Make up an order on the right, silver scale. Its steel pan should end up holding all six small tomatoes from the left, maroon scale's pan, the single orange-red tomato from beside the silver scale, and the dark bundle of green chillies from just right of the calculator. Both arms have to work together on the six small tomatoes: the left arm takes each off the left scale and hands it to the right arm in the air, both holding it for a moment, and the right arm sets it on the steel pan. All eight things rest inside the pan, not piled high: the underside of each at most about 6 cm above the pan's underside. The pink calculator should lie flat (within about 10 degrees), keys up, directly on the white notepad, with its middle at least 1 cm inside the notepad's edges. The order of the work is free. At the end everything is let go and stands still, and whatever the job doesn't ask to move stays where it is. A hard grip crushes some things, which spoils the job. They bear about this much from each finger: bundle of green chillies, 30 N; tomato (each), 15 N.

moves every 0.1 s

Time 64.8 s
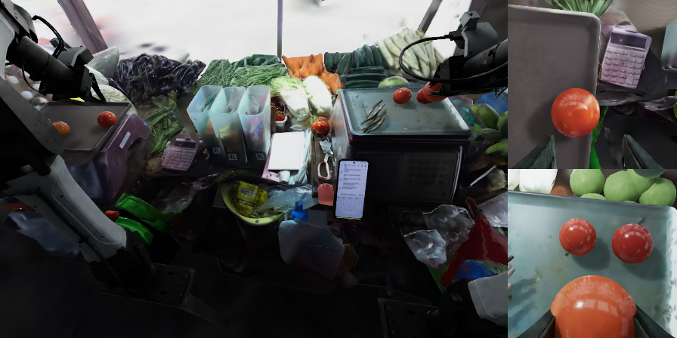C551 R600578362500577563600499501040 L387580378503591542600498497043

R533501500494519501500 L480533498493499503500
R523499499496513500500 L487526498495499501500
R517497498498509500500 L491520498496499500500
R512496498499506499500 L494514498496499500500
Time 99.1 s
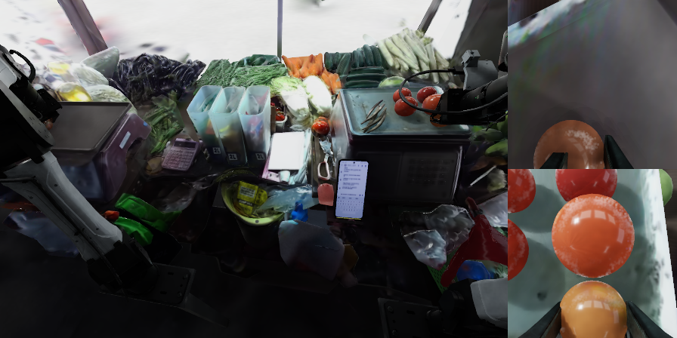C551 R606593356508580560599500486044 L336596382452580536560500580019

R499501499499500500511 L501501500500500500495
L501501500500500500495
R499495497500499500500 L500500500500500500495
R500490495 L501500499500500500495
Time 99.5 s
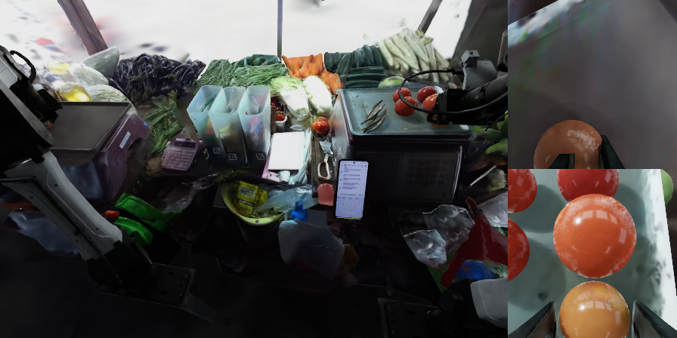C551 R606593356508580560599500486049 L336596382452580536560500580014

R499479490503498500500
R499467487505497499500
R495449483509494499500
R491436480511492498500
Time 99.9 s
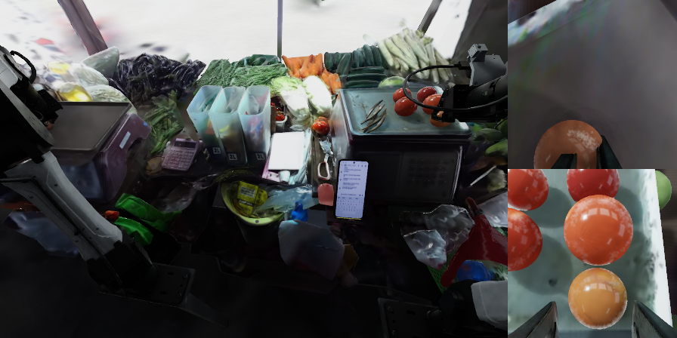C551 R605589354508579560599500488049 L336597382452580536560500580012

R474442482514483497500 L503488498
R456456485514476497500 L505478496
R441475489513469496500 L515456491501501499500
R432489494512465496500 L524435488502503499500
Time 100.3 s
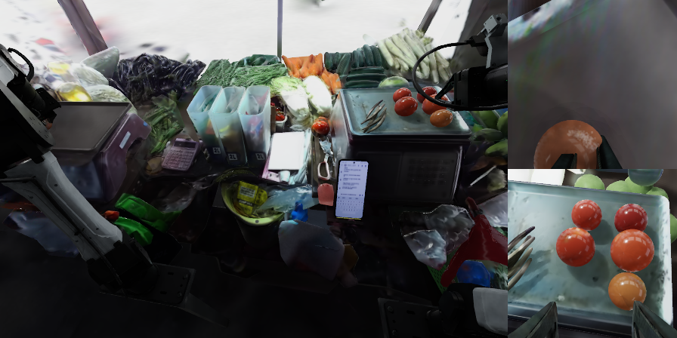C551 R594574349496569572600497508049 L338594380454582534561501580012

R431494498513464495500 L544435487508508497500
R432490500515465495500 L562442485512513496500
R433485501518465494505 L582459485516519493500
R433482501519465495505 L589472491518522491500
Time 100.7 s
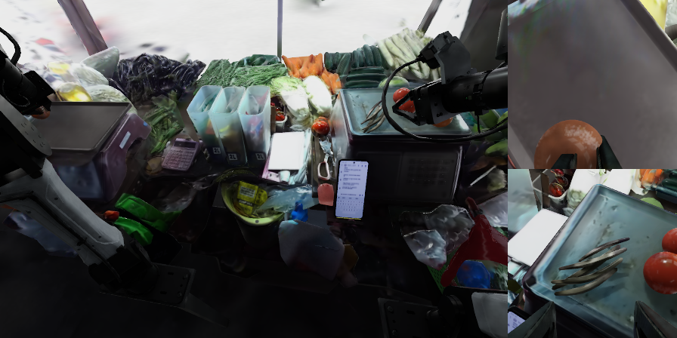C551 R572576349473563573591491541052 L356580373463581545568491572012

R434483500520464496500 L591480496521525489500
R434484499521464497500 L592478500523526489500
R435485498522463498500 L594475501525527489500
R436485498523463499500 L596471501527528489500
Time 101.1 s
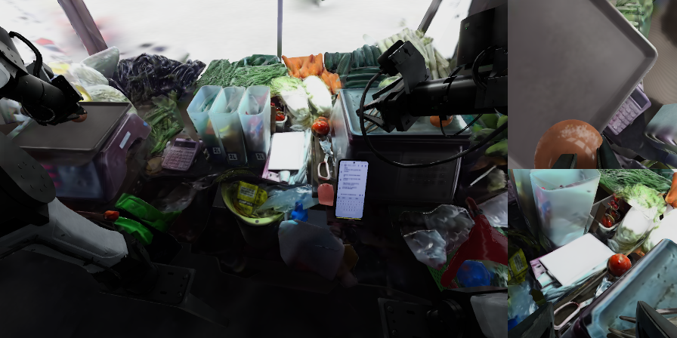C551 R552574349450553569571480567054 L385580368488576563581471551012

R439486498524463501500 L597472499526528488500
R441489497524463502500 L597473496525529486500
R443489496524462504500 L597475494523531484500
R444487494525462506500 L597476491522533483500
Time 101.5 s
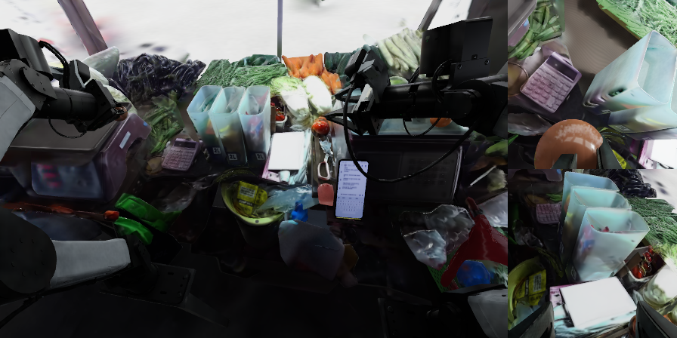C551 R534575350427540556546467583054 L416578364519563576586453518012

R447487492525462507500 L598477489520535481500
R450487490525463508500 L598477486519537480500
R455487489524465509500 L598477483518539479500
R458486489524466509500 L597477480517541479500
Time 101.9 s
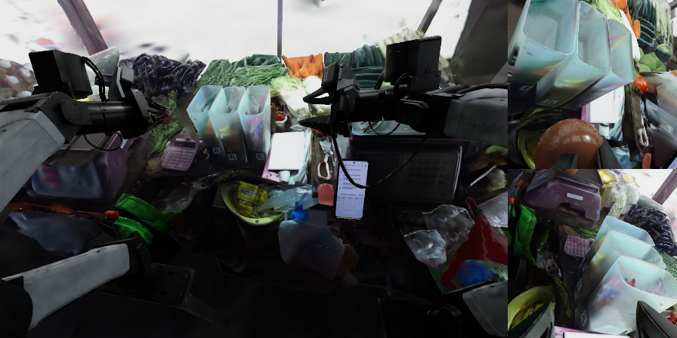C551 R519577350410527534520455587054 L446579358557547567575437481012

R463482489523469509500 L594476479517541479500
R466479490522471509500 L591474478517541479500
R471480490520474508500 L582474480516537480500
R475483490518477508500 L574474482515533481500
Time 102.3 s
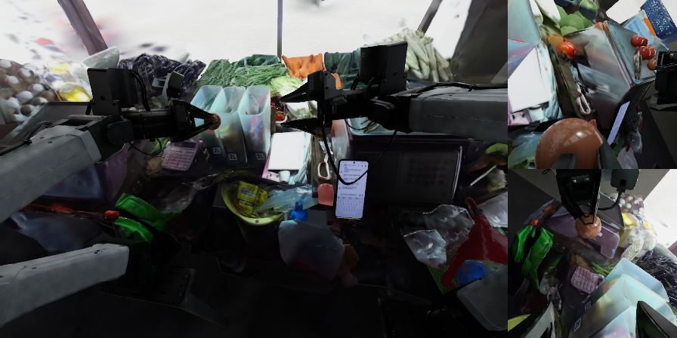C551 R509575349403518516503444582054 L472580352584532544551428453012

R480487490515481506500 L559473485514527483500
R484489491512483505500 L548472487513523484500
R487489493510486505500 L537473489512518486500
R490490494509487504500 L531476490511516488500
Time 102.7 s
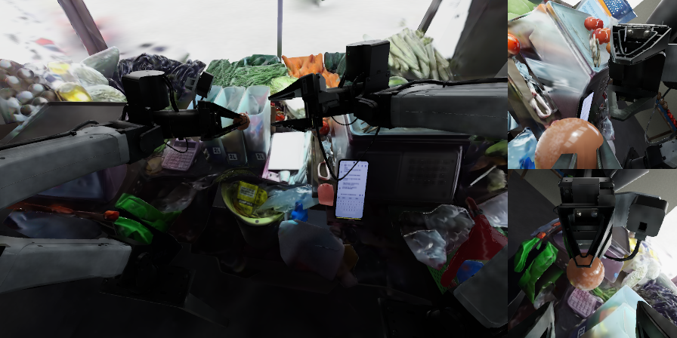C551 R503574348401512502493434575054 L490578348596517522527426439011

R494493493507490503500 L520478492510511491500
R497494494505493502500 L511480494508507494500
R499495494502495502500 L504481495507504495500
R499495496501496501500 L503484495505504496500
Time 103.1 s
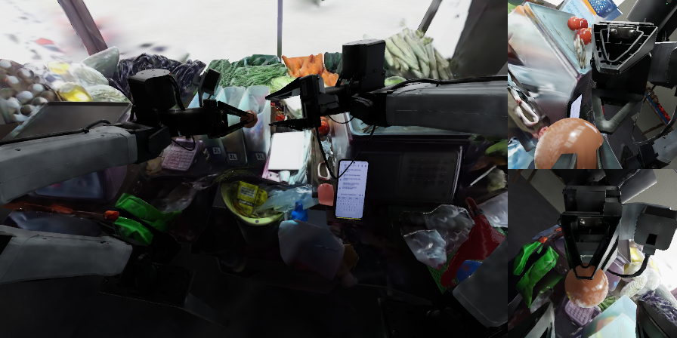C551 R502573347401511498491431572054 L493576347598512517521427435011

R499496496501496501500 L503486495505503497500
R499496497501497501500 L503487495504503497500
R499497497 L502489496504502498500
R500499498 L502490497503502498500
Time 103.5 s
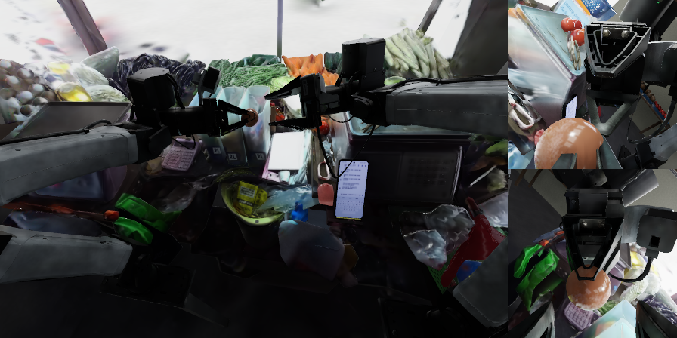C551 R501572347401510496490430571054 L493575346598510516518428433011

L501492498
L500494499
L500495500
L500496501
